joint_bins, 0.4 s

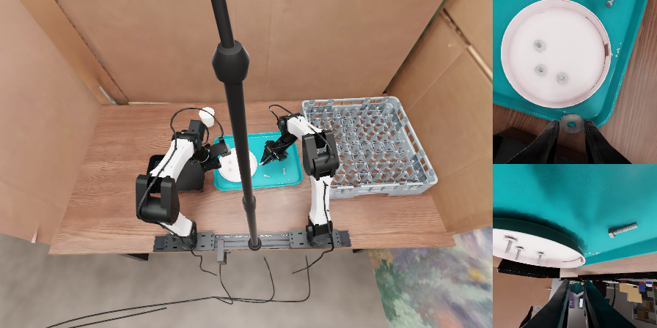R joints 12 123 90 -73 -44 59, 327 -63 78, -31 63 -71, -83 -54 -12, 10. L joints -10 88 65 -56 23 57, 293 135 132, 12 -42 -90, -93 -36 4, 20. Camera -187 10 989, 49 0 -87, -2 -100 -2

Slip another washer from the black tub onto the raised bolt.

128 128 130 128 130 128 0 102 127 124 159 138 100 27
